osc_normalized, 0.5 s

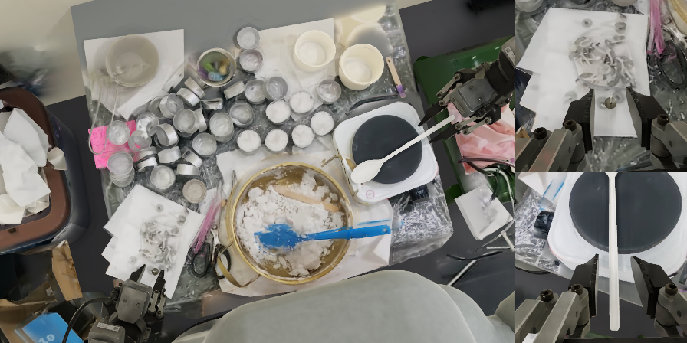R 302 -286 68, -22 60 -77, 94 33 -1, 31. L 183 186 29, 57 -30 -76, -46 -89 0, 26. Camera 113 32 1289, 15 -3 -99, -22 -98 0

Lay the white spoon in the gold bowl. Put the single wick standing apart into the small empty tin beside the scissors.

[0.002, 0.000, -0.009, 0.003, -0.001, -0.006, 0.93, 0.000, 0.001, -0.013, 0.001, 0.007, 0.003, 1.00]
